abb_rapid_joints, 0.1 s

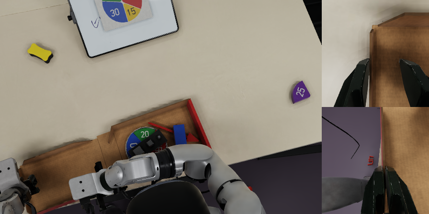R joints -61 -1 63 1 42 58 11, 162 187 40, -8 74 -67, 100 8 -4, 2. L joints -41 97 -68 -3 -107 25 7, 242 330 27, 46 3 -89, 9 -100 1, 35. Camera 63 10 929, 29 -8 -95, -27 -96 0
T_ROB_R: MoveAbsJ [-60.7,-1.2,63.1,0.7,42.3,57.7,11.0], vmax, fine, tool0;
T_ROB_R: g_MoveTo 2.4;
T_ROB_L: MoveAbsJ [-41.4,97.1,-68.1,-2.7,-107.1,25.1,6.7], vmax, fine, tool0;
T_ROB_L: g_MoveTo 34.6;

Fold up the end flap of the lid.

T_ROB_R: g_MoveTo 0.0;
T_ROB_L: MoveAbsJ [-35.8,96.4,-61.1,-2.5,-106.0,26.4,7.0], vmax, fine, tool0;
T_ROB_L: g_MoveTo 34.7;
